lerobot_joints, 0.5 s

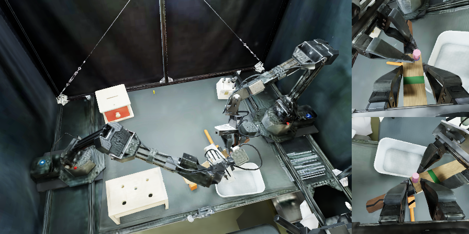R joints 3 -8 35 45 59 -115, -151 -156 140, -61 13 -78, -5 98 20, 23. L joints -30 44 -34 55 69 -57, -156 -125 123, 54 -60 -59, -84 -33 -44, 42. Camera -510 150 905, 60 -13 -79, -22 -97 -1
{"right_j1.pos": 3.5, "right_j2.pos": -7.9, "right_j3.pos": 35.0, "right_j4.pos": 44.7, "right_j5.pos": 58.7, "right_j6.pos": -115.3, "right_grip.pos": 38, "left_j1.pos": -30.1, "left_j2.pos": 44.3, "left_j3.pos": -34.0, "left_j4.pos": 55.5, "left_j5.pos": 69.0, "left_j6.pos": -56.6, "left_grip.pos": 70}

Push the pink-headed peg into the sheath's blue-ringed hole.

{"right_j1.pos": 3.6, "right_j2.pos": -11.1, "right_j3.pos": 32.4, "right_j4.pos": 42.9, "right_j5.pos": 62.6, "right_j6.pos": -110.7, "right_grip.pos": 39, "left_j1.pos": -30.1, "left_j2.pos": 44.0, "left_j3.pos": -33.5, "left_j4.pos": 55.1, "left_j5.pos": 68.8, "left_j6.pos": -56.6, "left_grip.pos": 41}
